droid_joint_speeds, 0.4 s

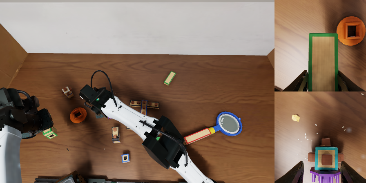R joints 56 139 122 -56 10 31, 338 178 63, 31 14 -94, 39 -92 0, 41. L joints 30 69 64 -66 1 0, 220 382 190, 29 17 -94, 52 -86 0, 31. Camera 54 4 754, 49 3 -87, 3 -100 -2

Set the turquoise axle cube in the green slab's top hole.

[0.00, 0.01, 0.01, 0.00, 0.00, 0.00, 0.55, 0.00, 0.00, 0.00, 0.00, 0.00, 0.00, 1.00]
